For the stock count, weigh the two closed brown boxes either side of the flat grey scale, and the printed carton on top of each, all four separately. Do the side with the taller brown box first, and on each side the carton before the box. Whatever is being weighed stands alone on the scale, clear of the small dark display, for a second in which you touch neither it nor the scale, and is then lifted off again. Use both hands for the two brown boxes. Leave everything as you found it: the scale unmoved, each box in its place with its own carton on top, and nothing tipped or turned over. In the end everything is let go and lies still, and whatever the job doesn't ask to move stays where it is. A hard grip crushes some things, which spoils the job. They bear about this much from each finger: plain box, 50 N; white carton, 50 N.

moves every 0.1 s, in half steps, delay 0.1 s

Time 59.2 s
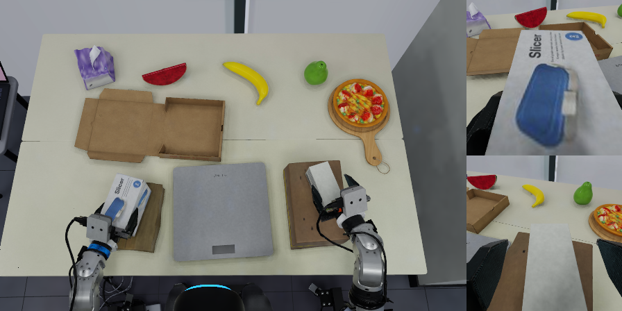C569 R557720320470528591595501531081e567725239 L433734310526530592596498474071e422734227

L566450530503496500490
L566466527
L575482521500496500490
L578494519499494501490
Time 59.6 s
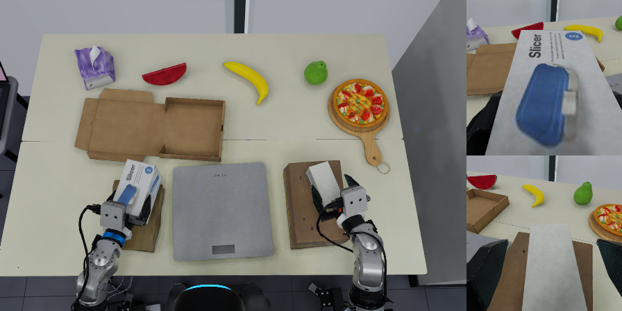C569 R557720320470528591595501531081e567725239 L443726315522529593597499477071e423735240

L589494519500496500490
L562496511
L564504502500498503490
L569508496501496501490e534512526
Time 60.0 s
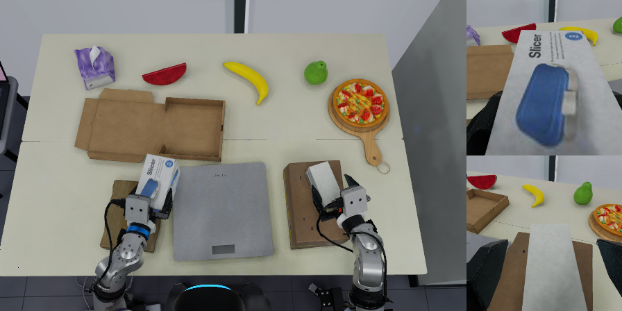C569 R557720320470528591595501531081e567725239 L454726318518530594598499481071e430738250

L593508495503498500490e548516531
L561502496
L562508489504500499490
L559516483506496500490
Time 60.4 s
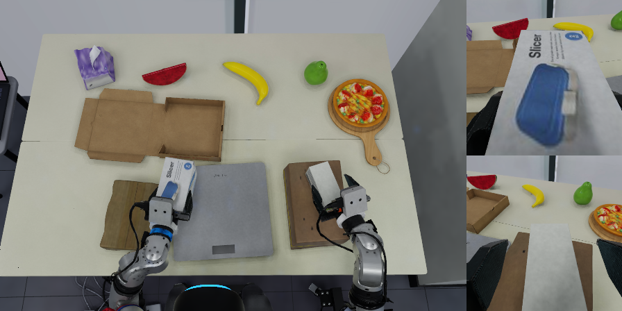C569 R557720320470528591595501531081e567725239 L465729317515531594599500484071e437741253

L575524476506496500490
L551512483507496501490
L547516482507498501490
L542520483506496500490
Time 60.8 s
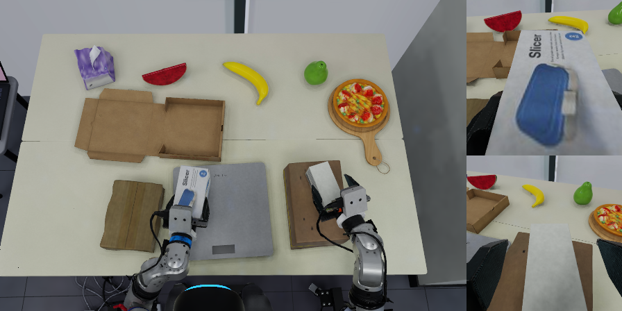C569 R557720320470528591595501531081e567725239 L475735314512531594599501487071e444745251

L547522482506498497490
L540516486506500497490e507506487
L531514489507500499490
L528512492506502497490
